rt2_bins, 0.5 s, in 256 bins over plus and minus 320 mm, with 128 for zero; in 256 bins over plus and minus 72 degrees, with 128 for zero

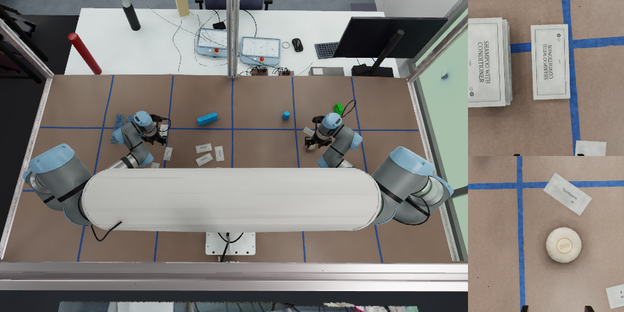R 427 -459 140, 0 0 -100, -5 -100 0, 58. L 481 431 55, 0 0 -100, -10 -99 0, 59. Camera -160 4 1564, 35 -1 -94, -1 -100 1

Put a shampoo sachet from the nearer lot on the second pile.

0 128 128 128 128 128 128 87 95 133 115 128 128 124 86
